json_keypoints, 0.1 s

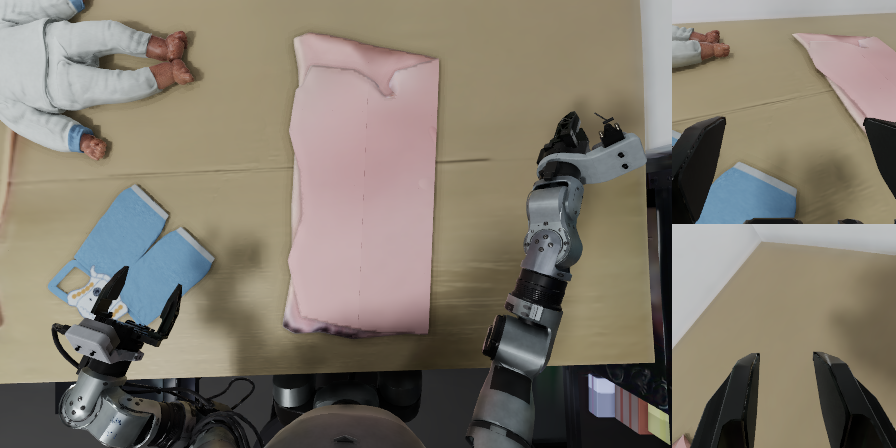R 460 -357 146, 77 -47 -43, -63 -60 -49, 29. L 220 291 177, 90 -32 -29, -32 -95 6, 82. Camera 301 4 713, 1 2 -100, 0 -100 -2
{"right": {"points": [367.2, -301.2, 197.4, 475.4, -342.6, 157.9, 444.7, -371.8, 134.1]}, "left": {"points": [111.1, 329.1, 211.0, 203.5, 242.5, 179.9, 235.6, 338.9, 173.7]}}

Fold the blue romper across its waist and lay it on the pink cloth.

{"right": {"points": [366.1, -305.6, 198.9, 474.4, -348.7, 161.0, 442.5, -378.4, 136.6]}, "left": {"points": [111.1, 329.1, 211.1, 203.5, 242.6, 179.9, 235.6, 339.0, 173.8]}}
